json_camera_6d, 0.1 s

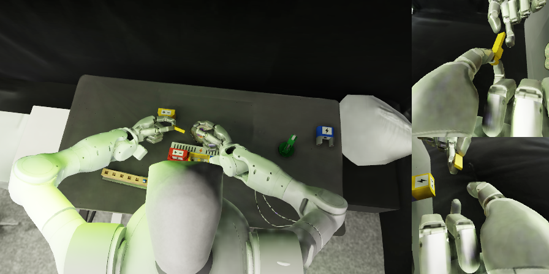R -42 -36 1126, -96 -28 3, -13 32 -94, 24, tips -50 -74 198, -47 -105 197, -29 -73 101, -9 -77 96, 10 -85 87. L -122 -41 1116, 99 6 -9, 10 -43 90, 9, tips -40 87 191, -42 105 191, -23 80 98, -2 81 92, 15 86 84. Camera 1199, 1 -35 -94
{"right": {"position": [-0.042, -0.036, 1.126], "rotation": [-0.249, 0.907, 0.338, -0.125, 0.316, -0.940], "gripper": 0.024, "thumb": [-0.050, -0.074, 0.198], "index": [-0.047, -0.105, 0.197], "middle": [-0.029, -0.073, 0.101], "ring": [-0.009, -0.077, 0.096], "little": [0.010, -0.085, 0.087]}, "left": {"position": [-0.122, -0.041, 1.116], "rotation": [-0.021, 0.901, 0.434, 0.105, -0.430, 0.897], "gripper": 0.009, "thumb": [-0.040, 0.087, 0.191], "index": [-0.042, 0.105, 0.191], "middle": [-0.023, 0.080, 0.098], "ring": [-0.002, 0.081, 0.092], "little": [0.015, 0.086, 0.084]}}

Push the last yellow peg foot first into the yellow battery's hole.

{"right": {"position": [-0.041, -0.037, 1.126], "rotation": [-0.248, 0.907, 0.341, -0.130, 0.318, -0.939], "gripper": 0.026, "thumb": [-0.050, -0.074, 0.198], "index": [-0.047, -0.105, 0.196], "middle": [-0.029, -0.073, 0.101], "ring": [-0.009, -0.077, 0.096], "little": [0.010, -0.085, 0.087]}, "left": {"position": [-0.102, -0.054, 1.129], "rotation": [0.108, 0.934, 0.341, 0.163, -0.355, 0.921], "gripper": 0.000, "thumb": [-0.040, 0.087, 0.191], "index": [-0.042, 0.105, 0.191], "middle": [-0.023, 0.080, 0.098], "ring": [-0.002, 0.081, 0.092], "little": [0.015, 0.086, 0.084]}}
